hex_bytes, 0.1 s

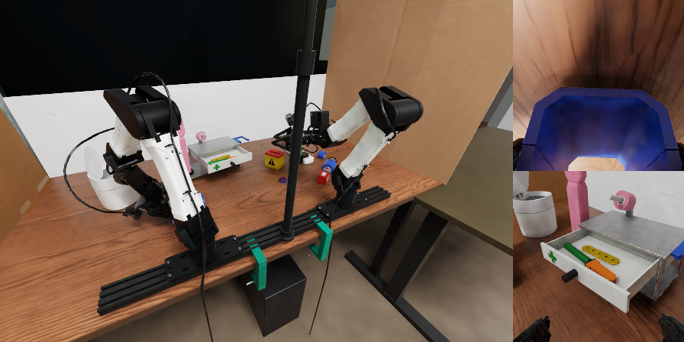R 77 321 790, -97 14 19, 19 0 98, 61. L -293 482 543, 44 89 11, -35 5 94, 72. Camera 528, 0 51 86, 100 0 0

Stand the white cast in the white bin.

8008008008008008005BB8368A17397C79459244AF
